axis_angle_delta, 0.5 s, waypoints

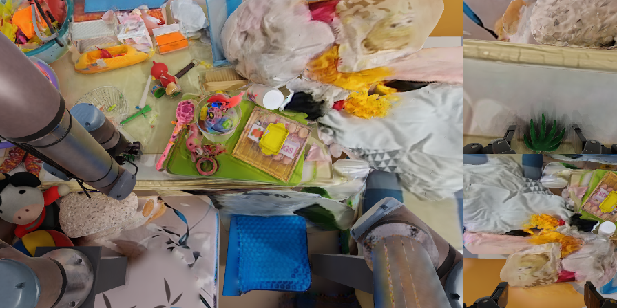R 376 -478 634, 49 -2 -87, -1 100 -2, 87. L 381 369 16, -1 0 -100, -8 100 0, 66. Camera 80 4 958, 31 0 -95, 0 -100 0

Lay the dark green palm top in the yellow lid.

right gripper: 8.8
left position: 0.0 -0.1 -0.4; rotation: -0.11 -0.65 -0.75 0.2; gripper: 6.5
